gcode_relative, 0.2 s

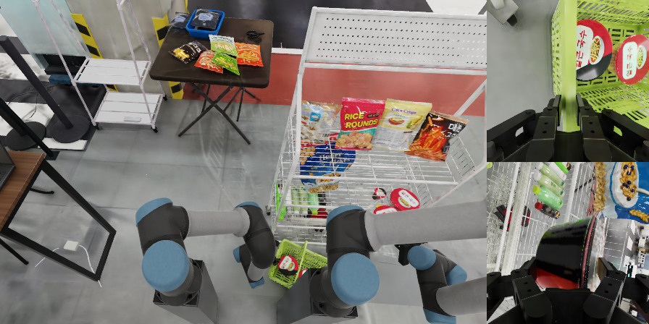R 292 -579 753, 79 27 -56, 53 19 83, 68. L 256 -134 188, -15 -35 -93, -36 -85 38, 17. Camera -165 48 1849, 56 2 -83, 6 -100 2

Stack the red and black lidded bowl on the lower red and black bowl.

T1 G91 G1 X1.6 Y-3.3 Z-59.5 A-0.4 B1.6 C6.8 S28.5
T2 G91 G1 X0.0 Y0.0 Z0.0 A0.0 B0.0 C0.0 S0.2
